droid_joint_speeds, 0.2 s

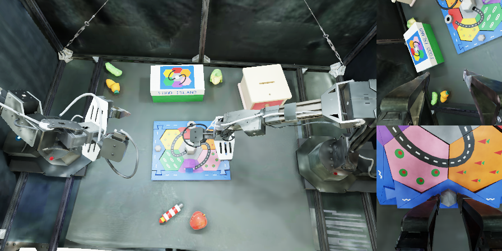R joints -6 15 21 0 54 -9, 38 -97 30, 0 0 -100, 100 7 0, 22. L joints -32 -30 29 41 82 -10, 0 199 280, 47 -48 -74, -73 26 -63, 47. Camera -271 19 890, 41 1 -91, 5 -100 1

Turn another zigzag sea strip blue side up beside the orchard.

[-0.02, -0.09, 0.15, 0.04, -0.22, -0.07, 1.00, 0.00, 0.00, 0.00, 0.00, 0.00, 0.00, 0.20]
